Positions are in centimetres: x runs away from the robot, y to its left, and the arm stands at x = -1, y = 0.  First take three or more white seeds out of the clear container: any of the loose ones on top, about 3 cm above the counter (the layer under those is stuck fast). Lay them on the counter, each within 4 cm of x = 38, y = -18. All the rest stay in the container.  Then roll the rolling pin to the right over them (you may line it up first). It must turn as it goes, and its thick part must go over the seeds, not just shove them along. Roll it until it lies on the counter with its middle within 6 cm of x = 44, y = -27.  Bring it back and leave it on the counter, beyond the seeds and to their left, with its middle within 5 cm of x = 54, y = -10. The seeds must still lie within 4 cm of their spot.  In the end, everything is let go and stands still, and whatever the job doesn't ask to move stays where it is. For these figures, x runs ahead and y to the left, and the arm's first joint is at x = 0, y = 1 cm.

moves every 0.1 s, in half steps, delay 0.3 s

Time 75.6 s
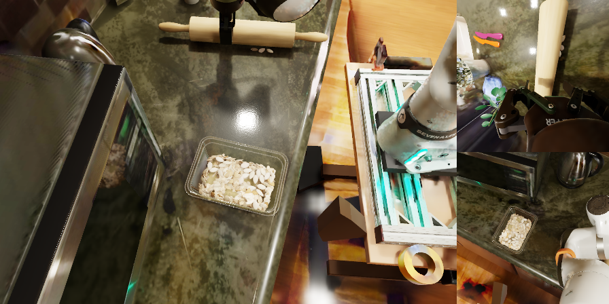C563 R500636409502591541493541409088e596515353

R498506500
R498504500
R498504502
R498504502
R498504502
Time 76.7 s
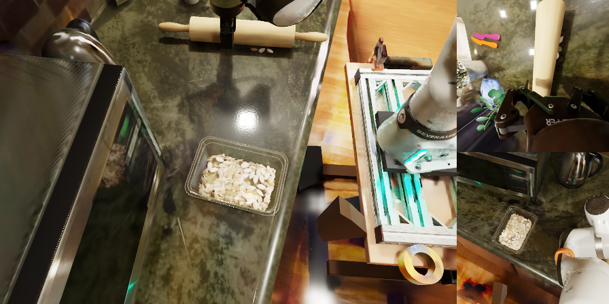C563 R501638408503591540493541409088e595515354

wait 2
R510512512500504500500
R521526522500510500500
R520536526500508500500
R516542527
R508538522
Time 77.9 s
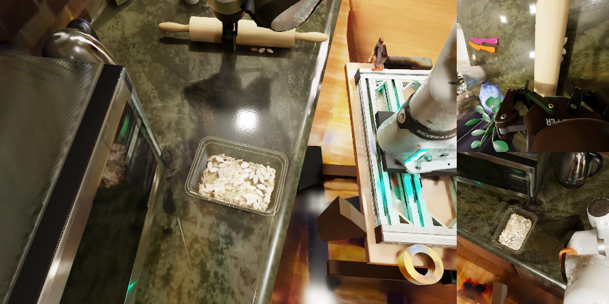C563 R503644411507591541490541410088e591516355

R497494504499498506460
R497492504499498506460
R497484506491496515460
R497476508484492524460
R496478511465492526460
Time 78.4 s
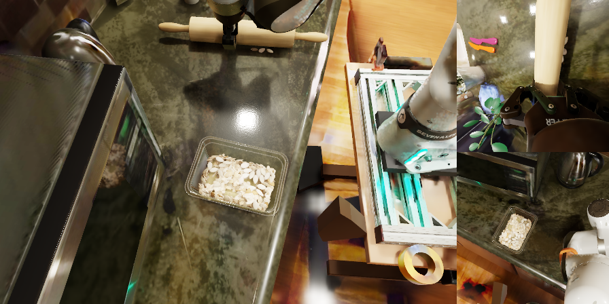C563 R503645411507591541490541410060e590516355

R502478513449494524490
R503478515441494522490
R499478516439494522490
R493478519439494522490
R490480521438496520490
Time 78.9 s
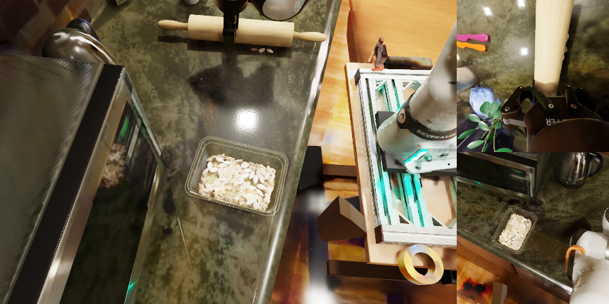C563 R502645412500597524487524404060e591516357

R486484524438496520490
R479486529438496520490
R476488532440496520490
R476490534442498518490
R476490532453498516490
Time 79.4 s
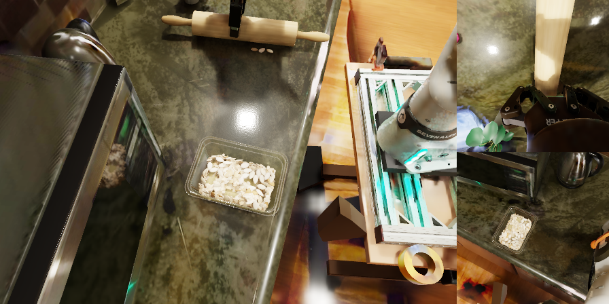C563 R504644413490598483486481403060e589517361

R476490530463498516490
R477496524478496510490
R478500521489494506490
R481500517495496505514
R483500513497498506506
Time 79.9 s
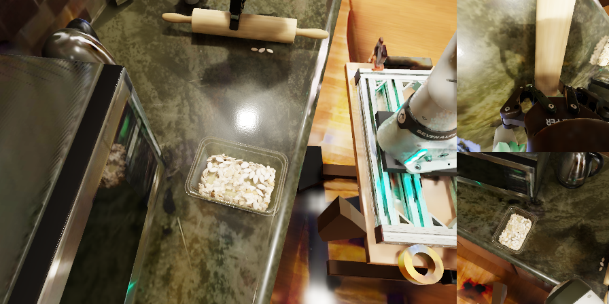C563 R504645415486587452487450414060e579523369

R490498512499500508506
R492496511499500508500
R494484513499500508522
R495472517499500508522
R499458526499500508520
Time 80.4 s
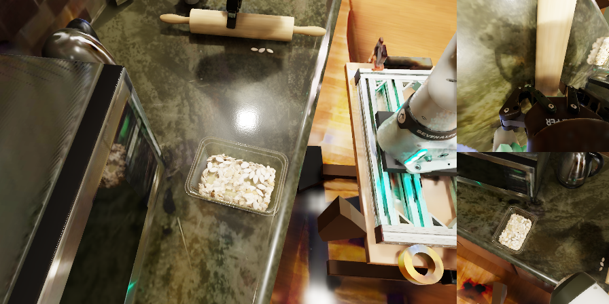C563 R502645416488585449488448416065e576525371

R506446536499500506511
R510448534511500504500
R514454527526500501500
R515468509552500493500
R511478494575500489500
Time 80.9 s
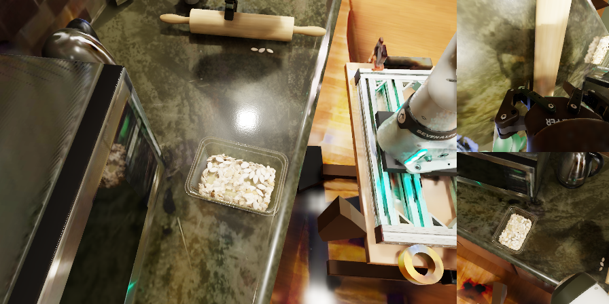C563 R501641418487585449490447416088e576525371

R509486473592500488500
R510488457599500489500
R514492456597500493500
R517496460590498496500
R517500473571500498500
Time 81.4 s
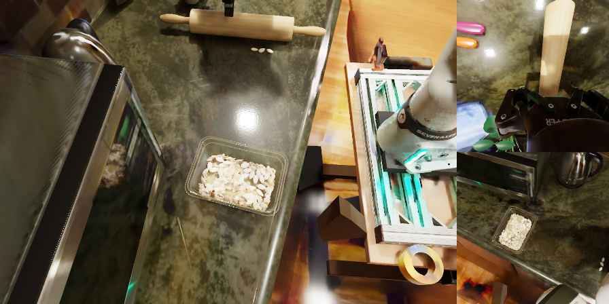C563 R501638423497598479488479403088e583520364

R514500480553500501500
R510498490530500505500
R507496495513500506500
R508494499503498507500
R507494497499498506500
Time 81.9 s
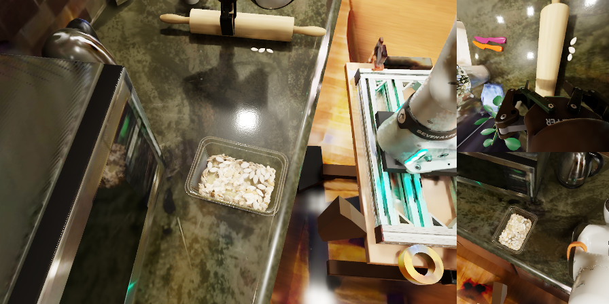C563 R502639417508593535490536407088e592516356

R507494497499498506500
R507494497499498506500
R507494497499498506500
R507494497499498506500
R507494497499498506500
R509494497499498506500
R509496497
R506498499
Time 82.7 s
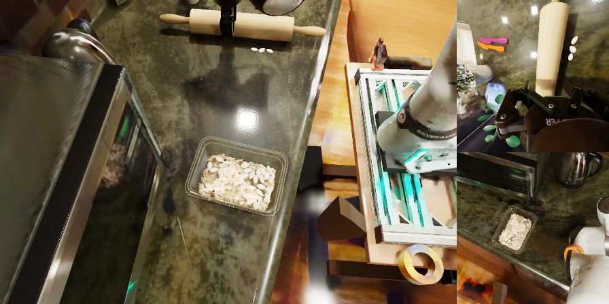C563 R502639417507591541489541410088e592516355

hold
hold
hold
hold
R497516504500502500500
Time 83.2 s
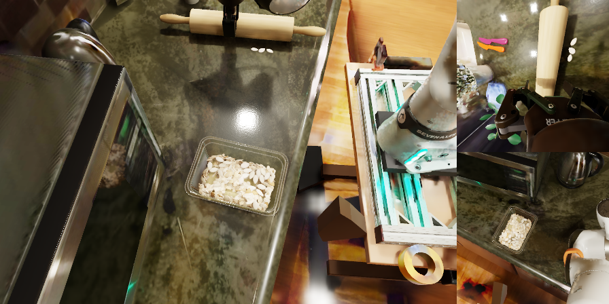C563 R503638416505591541489541409088e594515355

R493530507500506500500
R494540511
R493546515
R493544517
R493538517
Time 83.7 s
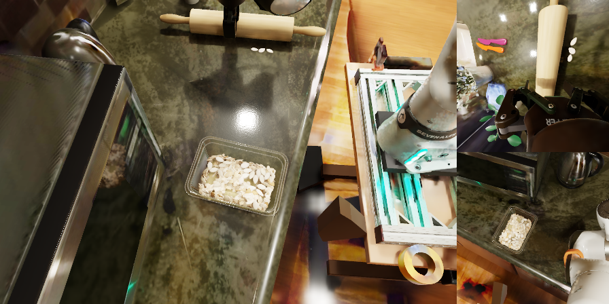C563 R503639416505591540488541409088e594515355

R494526513500500498492
R492516511500500498492
R493506507500500498460
R491502506500500500460
R491498505500500500460
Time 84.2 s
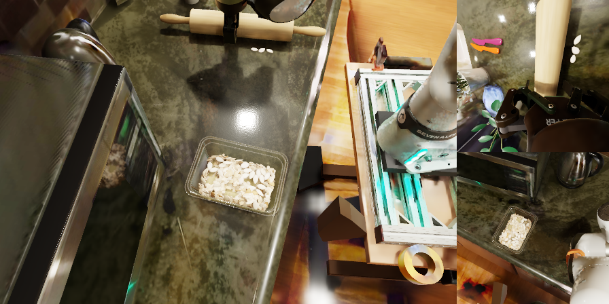C563 R504645418506592540487540409082e590516356

R491496505500500498460
R493488507494498509460
R490482508487494518460
R492482511470494521460
R496482511456496519490
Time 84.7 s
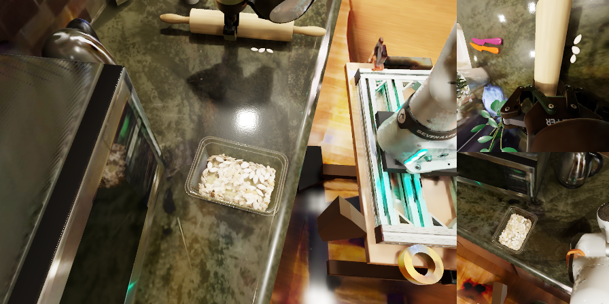C563 R503645418505592540487540409059e590516357

R496484513448496517490
R491486515445494515490
R487486516442494516490
R483488515443494514490
R477490516441494514490
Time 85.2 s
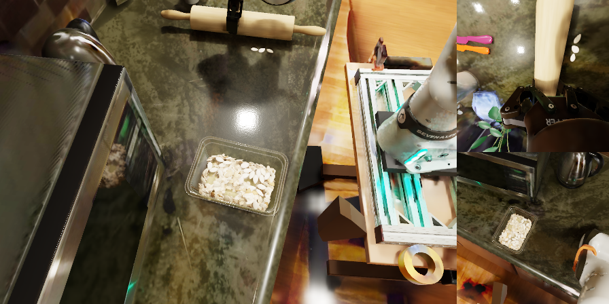C563 R504644419497597522484522404059e592516358

R471492517441494514490
R466494518441494514490
R464494520443494514490
R462496518453494512490
R461494513463494512490
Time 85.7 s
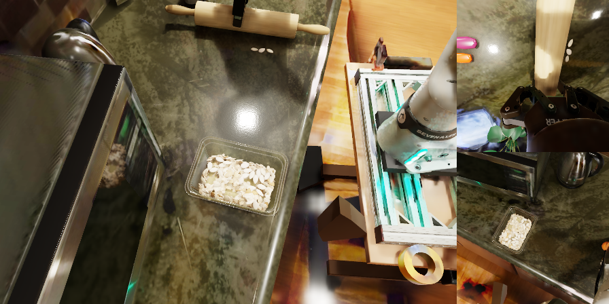C563 R506644421487598483482481404059e589518362

R460500507476492508490
R461504501483490503490
R464502500489490502514
R468504498491492503507
R472504497493492503507
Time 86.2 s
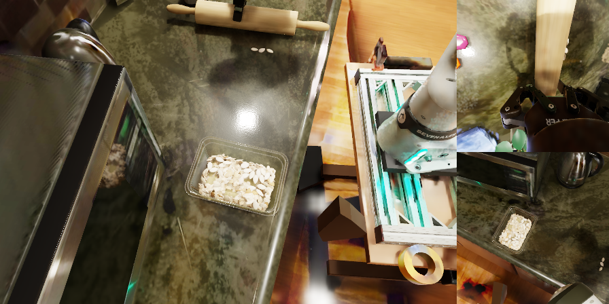C563 R506645424484591461483459411059e582522369

R474500495493494505500
R478488498493494505522
R480478500493494505522
R483460507493494505519
R489448514493494503510
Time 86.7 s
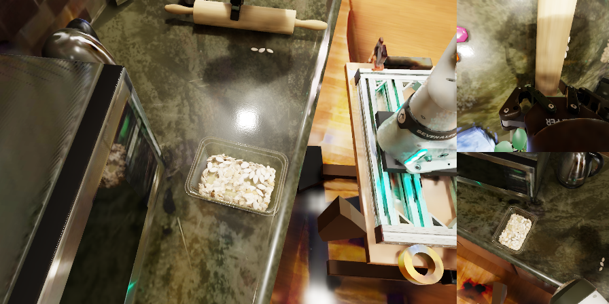C563 R504645424485590460484458411067e579523371

R496450510509494497500
R506460503524492492500
R511474486546494484500
R511488470565494479500
R510496457562496480500
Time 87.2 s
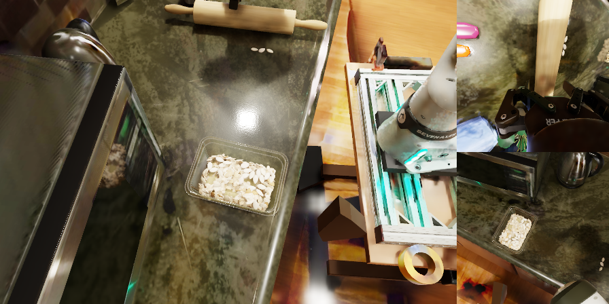C563 R504639427486591461485459410088e581522370

R509500451551496487500
R507500463529498495500
R508500479514500498500
R505500493
hold
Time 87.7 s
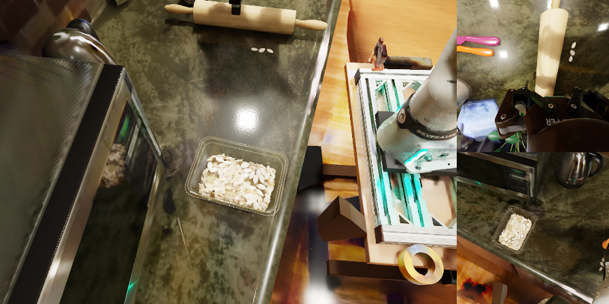C563 R506638425500600496486496401088e589517361

hold
hold
hold
R499500496
R499500496
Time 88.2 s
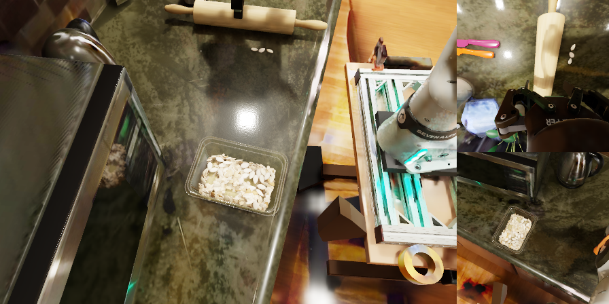C563 R507638424500600500486500401088e592516360

R499500496
R499498496
R499498496
R499498496
R502518500500504500500
R505536505500508500500
R505552505500508500500
R503562505
R499548506498504500492
R493532505498502500492
R491512505496502501460
R489500504496502501460
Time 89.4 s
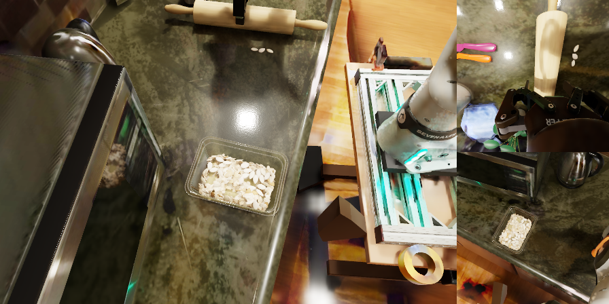C563 R509643424500600501483501401087e591517360

R489498502496502501460
R489496502496502501460
R489478502496502501460
R488458500496502501460
R471444479495504503460
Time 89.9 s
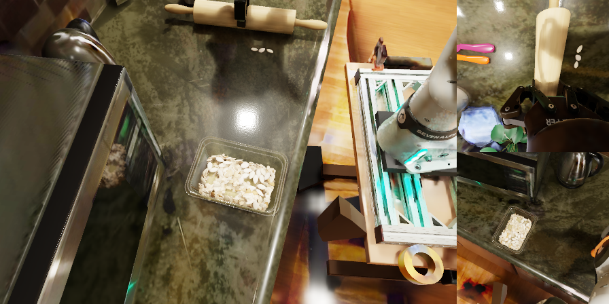C563 R509645424501600502483502402059e589517361

R457432458497504504490
R435440430497504504490
R423454409497504504490
R418468400
R416478400498504502490
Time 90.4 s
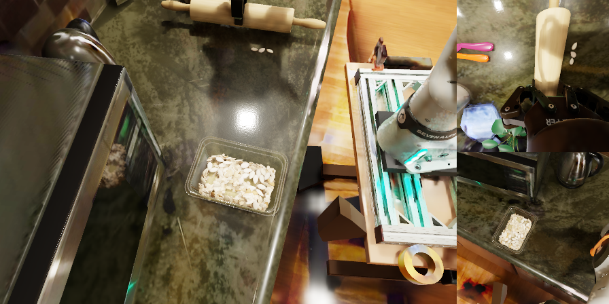C563 R506641421499600501481501402060e590517360

R417482406498506502490
R414482410500506502490
R412484413500506502490
R409488417500506502490
R420498435500506502490
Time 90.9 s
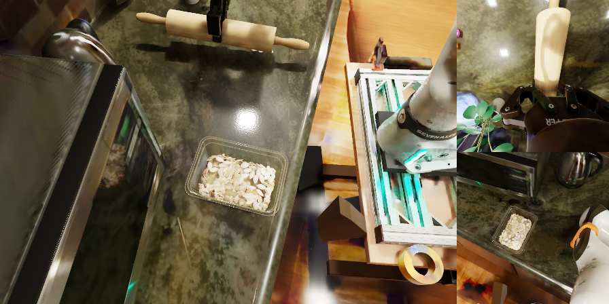C563 R493638402497600501479501402060e590516356

R431508451
R450520475
R461528493
R469526503
R473518503
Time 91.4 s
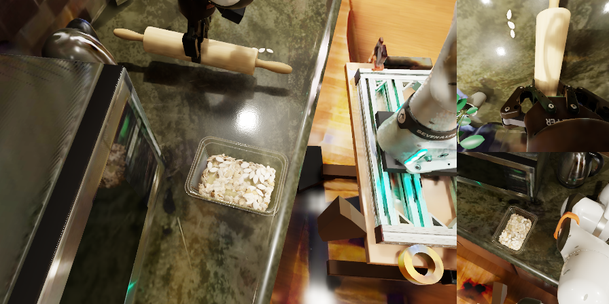C563 R482639387496600502476500403060e586517354

R475512504
R475508502
R475502502
R476500500
R476500500
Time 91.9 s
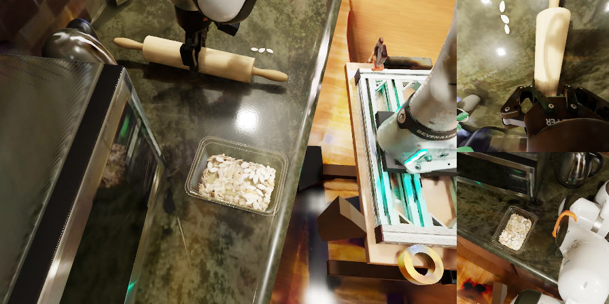C563 R481644386496600502476501403060e582519354

R476500500
R476500500
R476500500
R478500500
R482498499
R490498500
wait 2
R504498501
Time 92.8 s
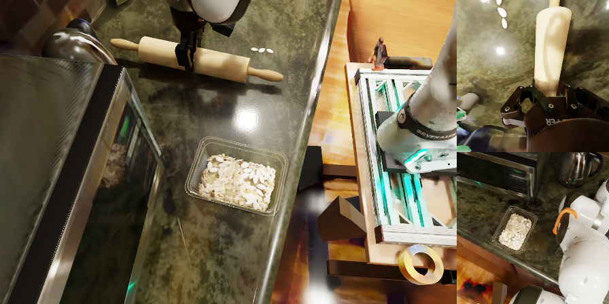C563 R478644386495600502475501403060e580520354

R504498499
R504498499
R504498499
R504498499
R504498499
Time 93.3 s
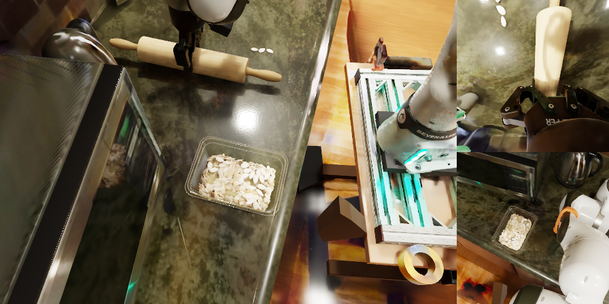C563 R478644386495600502475500403060e580520354

R504498499
R504498499
R504500499500498500528
R504502499500498500528
R504498499500498500528
R504496499500498500522
R509478497498498500513
R511460498
R515424497
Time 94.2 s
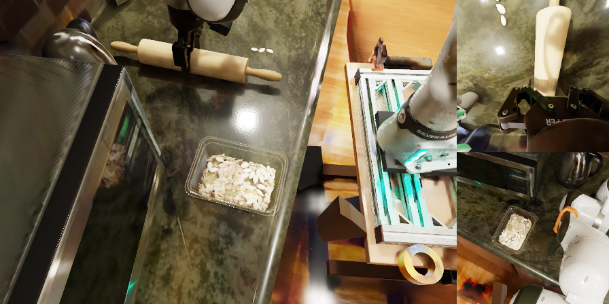C563 R477644386494600502475500403079e580520354

R517392497
R531366495
R543354495
R563368497503498494500
R577388499505498493500
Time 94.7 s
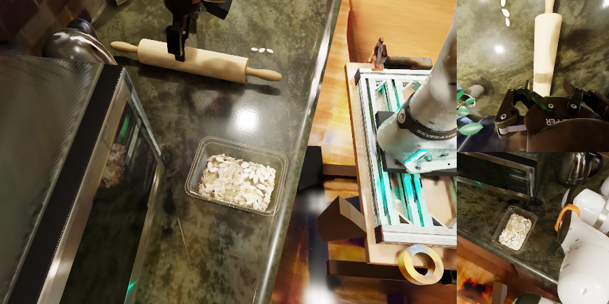C563 R476632386493600501475499403088e585518354

R575426503505500493500
R566456504505502493500
R550488505505502493500
R537510507505502493500
R529520507505502493500
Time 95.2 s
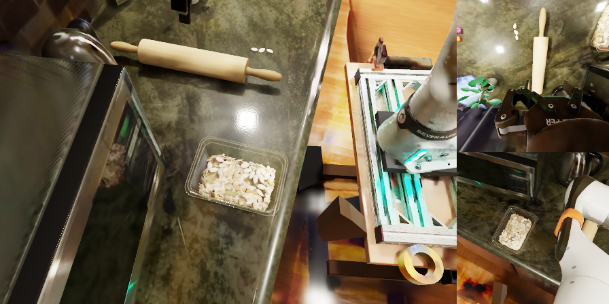C563 R483607385492600499476497403088e600514352

R525522508505502493500
R523518508505502493500
R523516508505502493500
R519514507505502495500
R517510505505502495500
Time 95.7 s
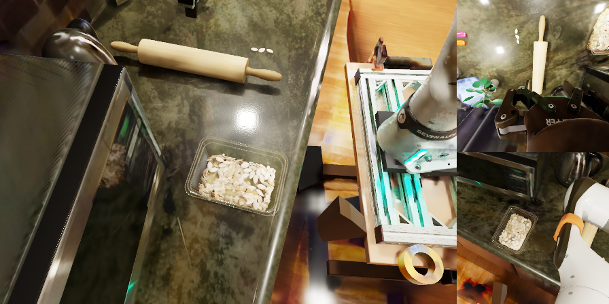C563 R485605384492600499476497403088e604514351

R515508505505502497500
R513508504505502497500
R513508504503502496500
R513508504503504496500
R513508504503504496500
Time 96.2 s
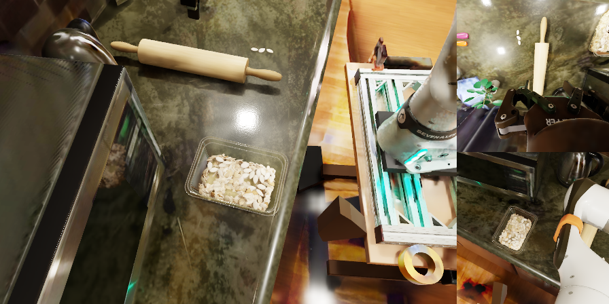C563 R486605385493600500476498403088e604514351

R513508504503502496500
R514508502
R514508502
R514508502
R514508502
R514508502
R512506502
R510504502
R506500501
R504500501
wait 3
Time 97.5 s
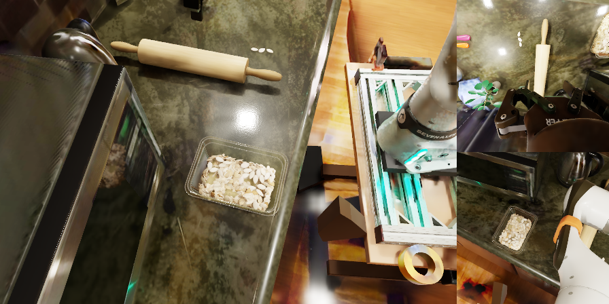C563 R488607385495600501476499403088e604514351

hold
hold
hold
hold
hold
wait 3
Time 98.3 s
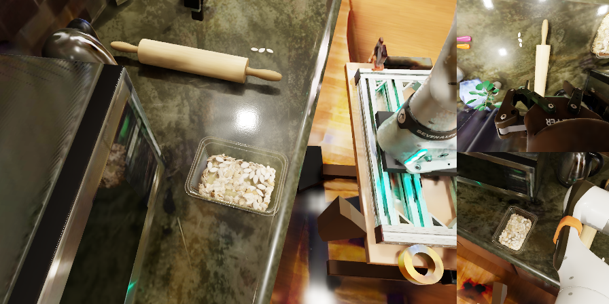C563 R488606386495600501476500403088e604513351

hold
hold
hold
hold
hold
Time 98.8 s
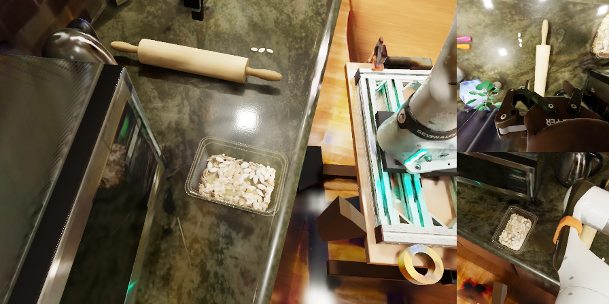C563 R488606386495600501476500403088e604513351

done
